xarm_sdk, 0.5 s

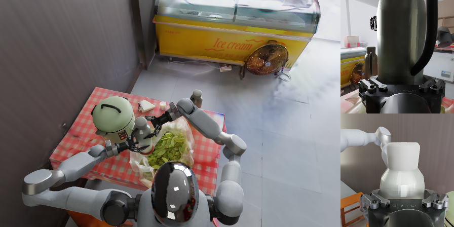R 407 179 403, -45 87 -18, 89 46 0, 94. L 419 154 292, 38 -92 -9, -93 -38 0, 94. Camera -130 13 1384, 56 0 -83, 0 -100 0
right.set_servo_cartesian([407.1, 179.1, 402.5, 178.9, -79.9, 118.5])
right.set_gripper_position(787)
left.set_servo_cartesian([418.9, 153.9, 292.3, 177.3, -85.1, -65.2])
left.set_gripper_position(781)

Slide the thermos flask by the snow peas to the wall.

right.set_servo_cartesian([407.1, 178.8, 403.6, 178.5, -80.0, 118.9])
right.set_gripper_position(850)
left.set_servo_cartesian([417.9, 153.7, 291.0, 177.2, -85.1, -65.1])
left.set_gripper_position(443)
